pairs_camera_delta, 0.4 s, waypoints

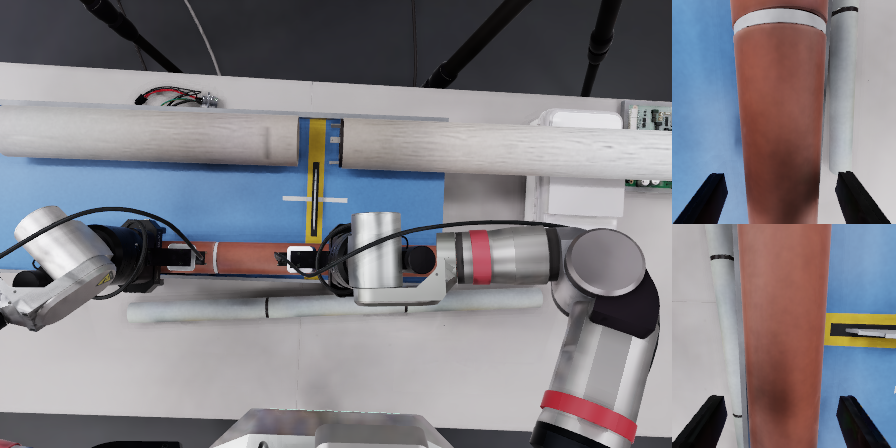R 14 64 909, -17 7 98, 2 -100 7, 78. L -316 56 904, 13 7 99, -2 100 -7, 78. Camera 1095, 2 2 -100

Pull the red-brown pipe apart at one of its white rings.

R: position x=-2 y=+1 z=+15 rotation rx=-0.1 ry=+0.0 rz=-0.1 grip=-1 | L: position x=+2 y=+1 z=+15 rotation rx=+0.0 ry=+0.1 rz=-0.1 grip=-1
